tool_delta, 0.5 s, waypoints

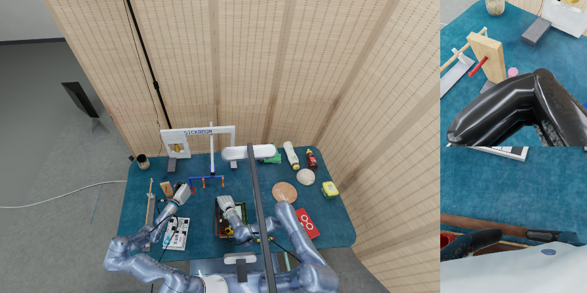R -52 1143 440, -56 82 -12, -20 0 98, 26, tips -6 96 115, -23 116 143, -25 79 89, -39 79 74, -58 82 68. L -275 1087 546, -45 70 56, 78 0 62, 25, tips 3 96 120, 24 117 143, 24 77 86, 39 75 74, 56 75 66. Camera 1249, -2 79 62, 100 3 0

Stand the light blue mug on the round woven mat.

R477494464500503508567t496482518i501530503 L500500500500500500508t500500500i500500500
